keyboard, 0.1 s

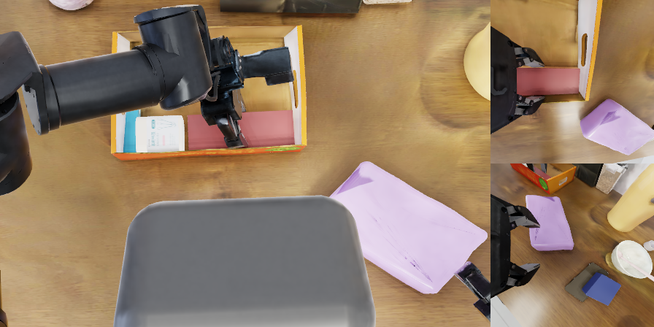R 353 953 15, -8 91 40, 65 35 -67, 77. L -12 1030 291, 28 93 -24, 5 -26 -96, 64. Camera 1082, 0 98 21, 100 0 0

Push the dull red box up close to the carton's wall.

R> a1 f1 w2 x1 L> d5 r11 s1 q1 l1 x1
